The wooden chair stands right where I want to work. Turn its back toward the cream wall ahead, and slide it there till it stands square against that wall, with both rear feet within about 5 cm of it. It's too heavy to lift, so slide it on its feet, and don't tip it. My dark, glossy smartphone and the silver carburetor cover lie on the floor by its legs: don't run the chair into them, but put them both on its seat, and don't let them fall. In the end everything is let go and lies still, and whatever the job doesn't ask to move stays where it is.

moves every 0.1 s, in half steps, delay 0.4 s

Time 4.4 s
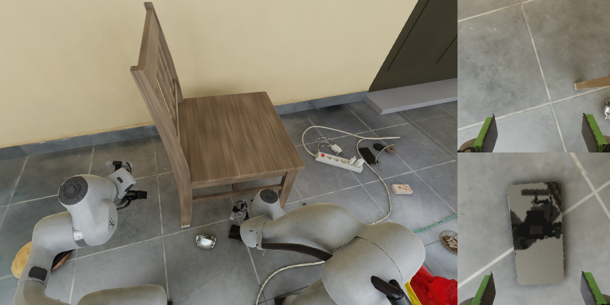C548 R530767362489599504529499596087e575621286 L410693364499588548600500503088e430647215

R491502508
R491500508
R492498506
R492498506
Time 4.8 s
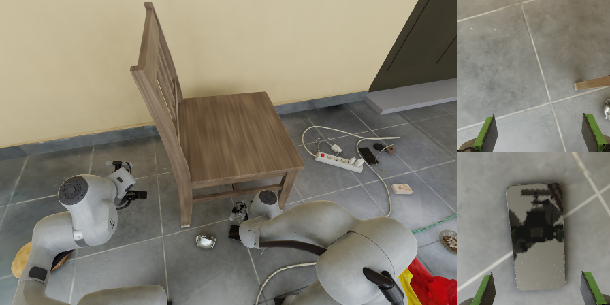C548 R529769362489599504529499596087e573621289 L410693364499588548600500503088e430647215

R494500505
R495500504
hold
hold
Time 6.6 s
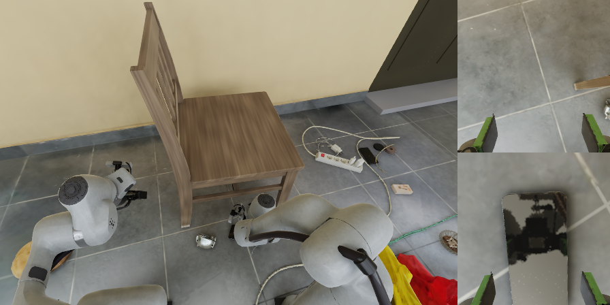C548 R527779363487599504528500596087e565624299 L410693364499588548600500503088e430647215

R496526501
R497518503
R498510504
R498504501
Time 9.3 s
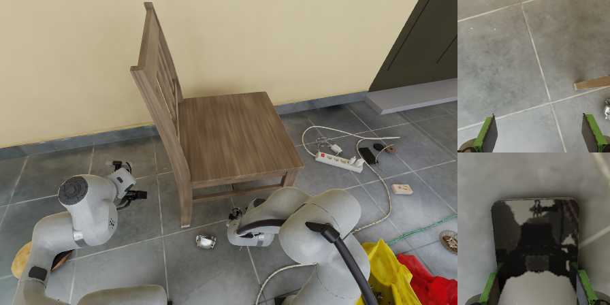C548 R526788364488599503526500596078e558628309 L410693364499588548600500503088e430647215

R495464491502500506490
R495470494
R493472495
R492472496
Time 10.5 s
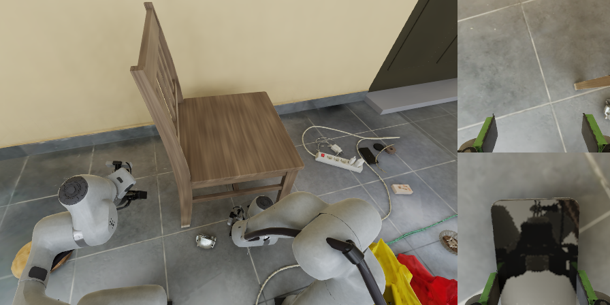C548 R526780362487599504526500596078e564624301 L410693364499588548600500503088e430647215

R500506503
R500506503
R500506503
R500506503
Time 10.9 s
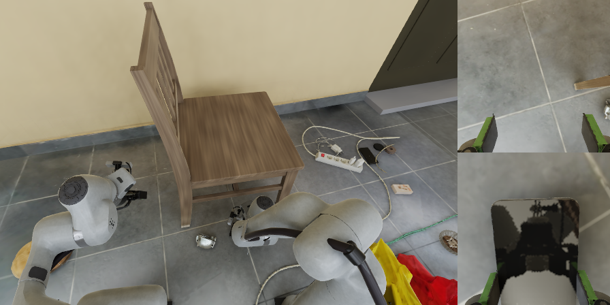C548 R526780362486599504527500596078e564624301 L410693364499588548600500503088e430647215

R498506504
R500504506
R498502507
R498500507
R498500507
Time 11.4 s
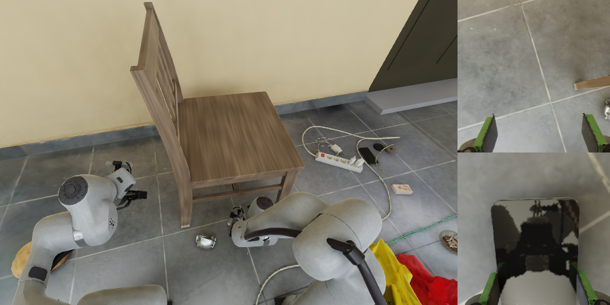C548 R526781362487599503527500596078e563625301 L410693364499588548600500503088e430647215

R500500506
hold
hold
hold
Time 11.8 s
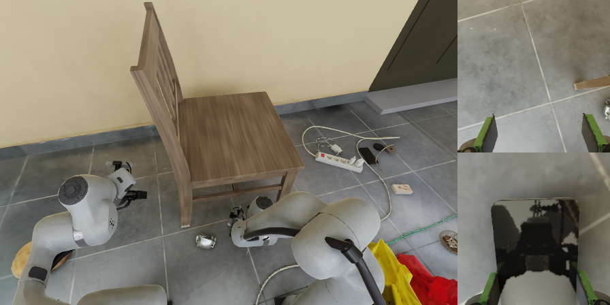C548 R526781362487599503527500596078e563625302 L410693364499588548600500503088e430647215

hold
R503484497
R504468492
R507438486
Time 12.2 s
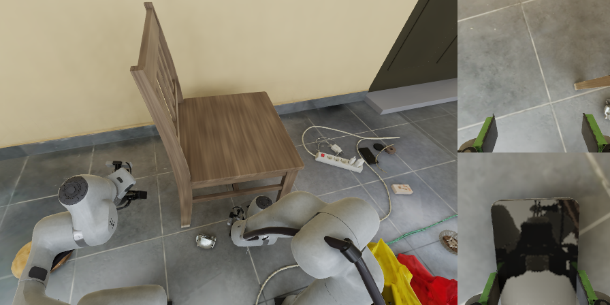C548 R526781362487599504527500596078e563625302 L410693364499588548600500503088e430647215

R510410478
R515398471
R523384465 L509502495500504503500
R528382458 L518504490497510505500
R529382457 L527504485496514508500
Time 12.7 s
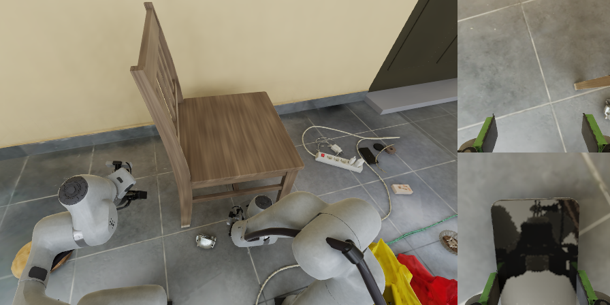C548 R525778363487599504526500597078e566624298 L410693364499588548600500503088e430647215

R526410462 L527504485496514508500
R527412464 L534506479495518510500
R528412465 L542506472493524514500
R528404465502502493490 L550508466493528516500
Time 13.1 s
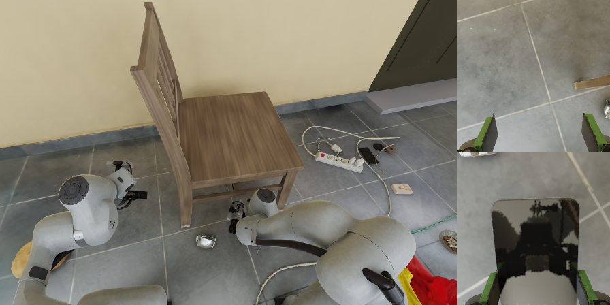C548 R525763361485599503526501597078e575621285 L411693363499588547600501501088e430647215

R526420472503502495490 L541502468496524514500
R527412477503504495490 L540502466496526514500
R529408478503504495490 L540504463496528517500
R532400478502504493490 L546508461494530518500
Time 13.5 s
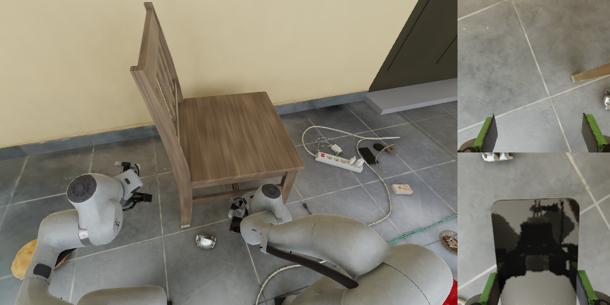C548 R526752358484599502525502597078e584622271 L416695362499590543600505492088e428648214

R528416484505504493490 L535506467496524517500
R528410487505506493490 L535508467496524517500
R531408487504506492490 L534510466496528517500
R532398486504506492490 L540514463494530518500
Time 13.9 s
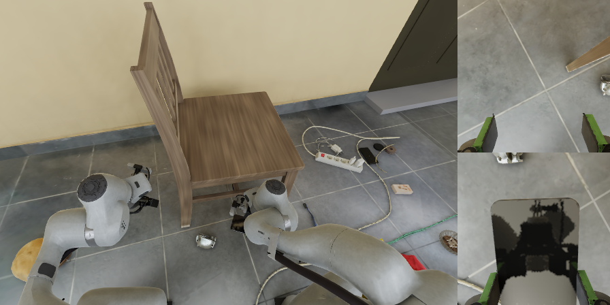C548 R527740355483599502524502597078e589625260 L423696359500592540598509480088e425649213

R531416490504506492490 L529510470497524515500
R532412494504508492490 L529510470497526515500
R535410494504508492490 L532512470496528517500
R536400496502508490490 L537514466494532518500
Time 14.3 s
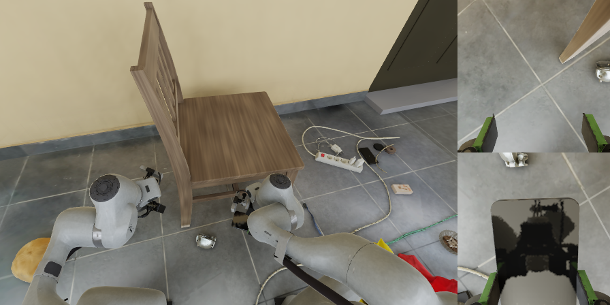C548 R527728353483598503524501597078e594628252 L430697356499593537594513468088e422650213

R534416497502508490490 L529512473497524515500
R535414501504508492490 L529514475497526515500
R538412507502510490490 L529516475496528517500
R540402510501510492490 L533520474494532518500
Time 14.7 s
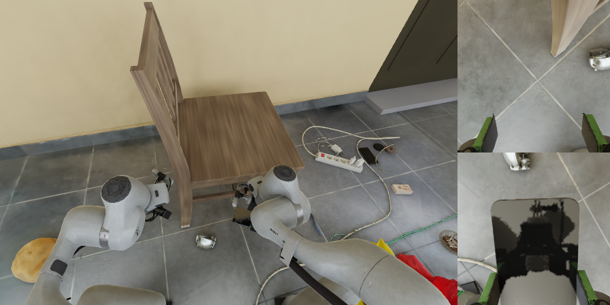C548 R528716353483598503523501597078e596630247 L436699353499594534588517456088e419650213

R539418509501510492490 L524516479495526515500
R540416516501512492490 L527518482495526515500
R541416523501512492490 L530520485495528515500
R542408530501514492490 L535526486491532518500
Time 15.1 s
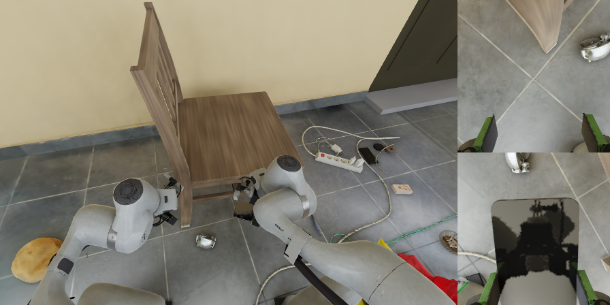C548 R529704354483598504524500597078e596631245 L442701350498595532581520445088e416650213

R537426529501512492490 L528522489492526515500
R537430540499514490490 L529524491492526515500
R537434553497514490490 L532526494492528515500
R537428563495516488490 L536528496492532515500
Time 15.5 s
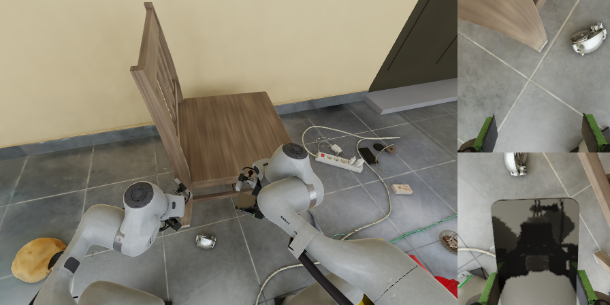C548 R530692356482598506525499597078e596631245 L447704348497595530572523435088e412649214

R535442557495516488490 L530522498493526514500
R534444565495516488490 L531524503495528512500
R534448574495518488490 L532526504495530512500
R537444584497518490490 L536530506493534514500
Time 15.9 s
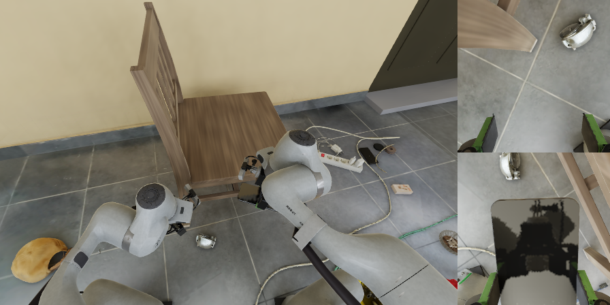C548 R531682361481598507527498596078e594630248 L452708346496596526562523425088e410646217

R536454570497516490490 L529524507495526512500
R535458575495518488490 L531528508495528512500
R536462580495518488490 L532530510496530514500
R538460591495520488490 L535534510496534514500
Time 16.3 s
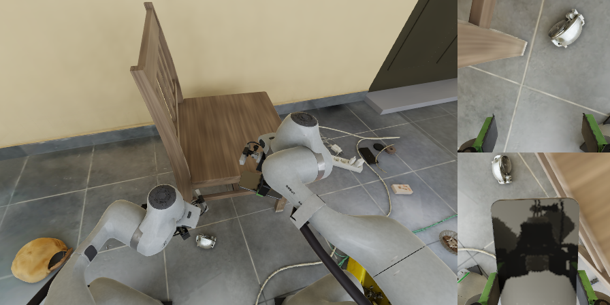C548 R532674369482598508530498595078e591626255 L457712345495597523551522417088e409643222

R535468575495518488490 L529528509496528511500
R535472581495518488490 L529532509496528511500
R534476586495518488490 L529536509496530511500
R535474594495520488490 L533540511496534511500
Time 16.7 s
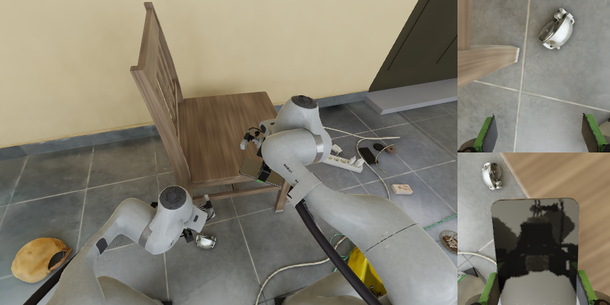C548 R532669380482598508534499594078e587623264 L462717345494598521539522411088e408639227

R535478578495518488490 L526534509496528511500
R533480582495520488490 L526540509496530511500
R531482586497520490490 L526544509496532511500
R532480593497522490490 L530550511498536510500
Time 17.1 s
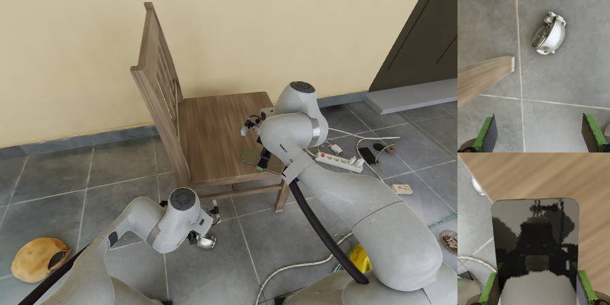C548 R533666391482598508537499593078e582621274 L466722346493598519526520406088e409634233

R532484575495518491490 L525540508498528507500
R530486579495520491490 L525548508496528508500
R527488584495520491490 L523554509498532510500
R525488594495520494490 L526562509498536510500
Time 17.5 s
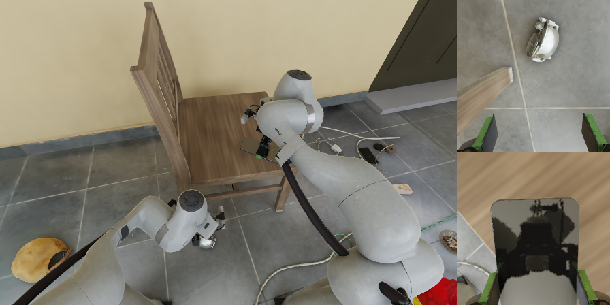C548 R534664403483598509541499591078e578621285 L470728346492598518513518403088e411630239

R525490576495518494490 L519552507498530507500
R523494580493520495490 L519564507498530507500
R520496583493520495490 L519574510498532507500
R519496587495520497490 L519584510498534507500
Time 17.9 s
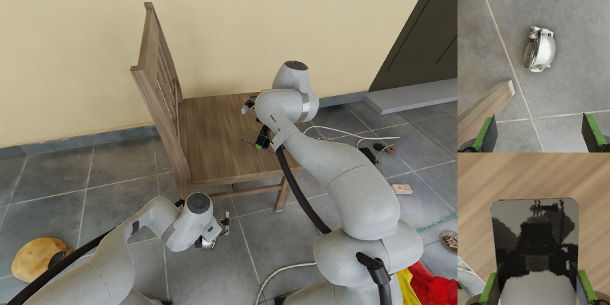C548 R535663415485598510545498589078e574622296 L474735347492598517499517401088e414627246

R518502595495520497490 L516590510498530507500
R518508598495522497490 L513590510498526507500
R519510587495520494490 L511578509500520506500
R518516577495520494490 L503562510500514503500
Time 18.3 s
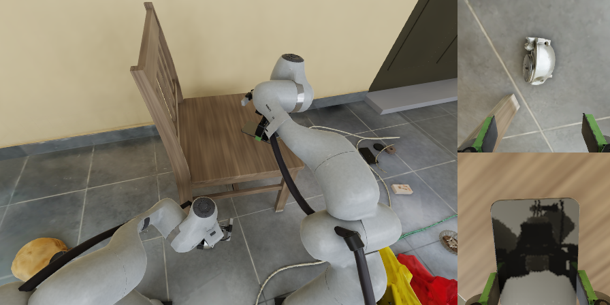C548 R535664427486599509549499587078e570626308 L477744348492598517485515402088e418624255

R518516561496518495490 L498548513500510503500
R517514548496516495490 L495536512503506503500
R518510537496516495490 L495526512503506503500
R519504523496514495490 L495518510
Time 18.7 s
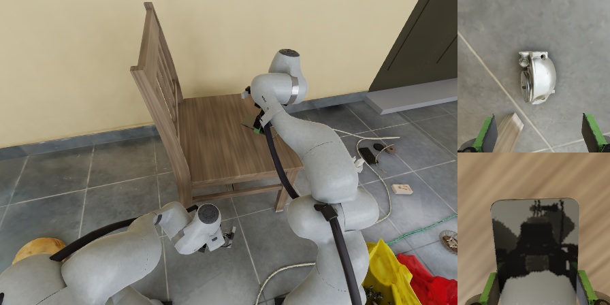C548 R535667440487599509552499585078e567632321 L480756349492598516475513404088e425621265

R517504514497514497490 L496512508
R519504507497514497490 L496506508
R518506503497514497490 L498502507
R520508504497514497490 L498500507
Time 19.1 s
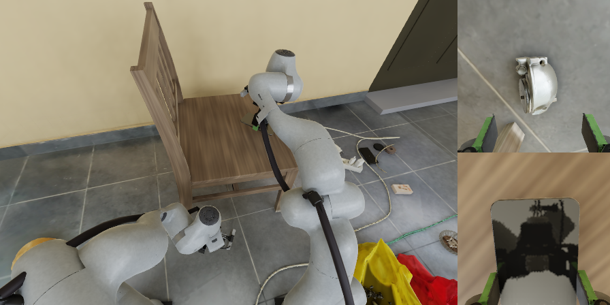C548 R535671447487599509554500584078e565637329 L479761350492598515473512405088e428621271

R518510506497512497490 L498500507
R518512506497512497490 L498500507
R520508504500512497490 L498500507
R520502504500512497490 L498502504
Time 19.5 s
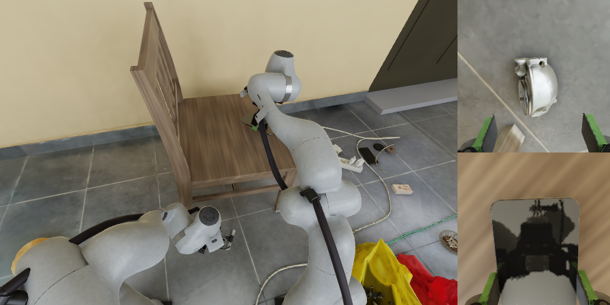C548 R535673448487599508555500584078e565639331 L479762350492598515473512405088e429621272

R520498502500512497490
R520496499500512497490
R520496499500512497490
R520496499500512497490
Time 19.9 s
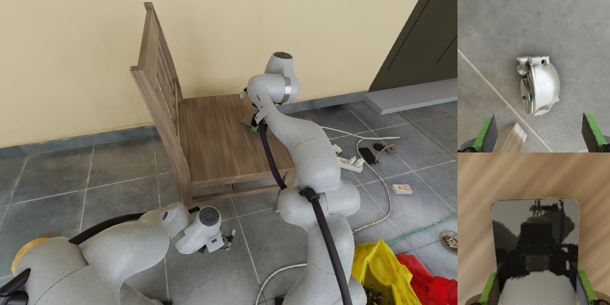C548 R535675449487599508555500584078e565639331 L479762351491598517472514405088e429621272

R519498497500510497490
R512498495499506498490
R506498495
R502498493
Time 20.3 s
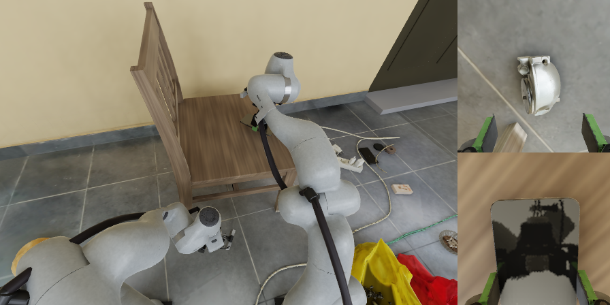C548 R536674450488599508557500582078e565639331 L479762351491598517472514405088e429621272

R501498492
R501498492
R500498494
R499500496
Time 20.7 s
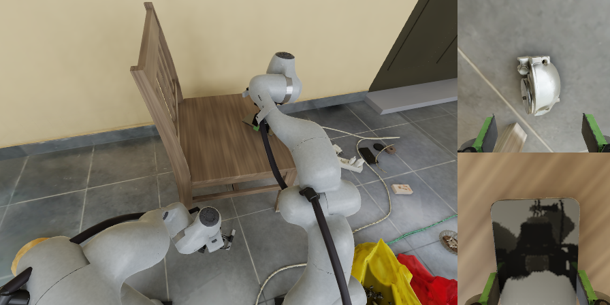C548 R537674450488599509559500581078e565639331 L479762351491598517472514405088e429621272

hold
hold
hold
hold
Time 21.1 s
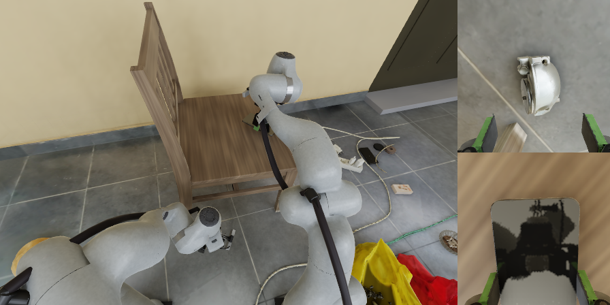C548 R537674449488599509559500580078e565639331 L479762351491598517472514405088e429621272

hold
hold
R503510500 L497514503
R503522500 L494532508
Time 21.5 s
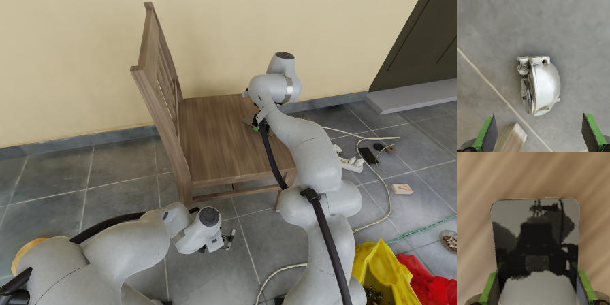C548 R537674449488599508559501581078e565639331 L479762351491598517472514405088e429621273

R503532500 L489552509
R503538503 L488568508
R501534504 L490578503
R501530504 L493580504
R501524504 L497572503
R503518503 L502564506
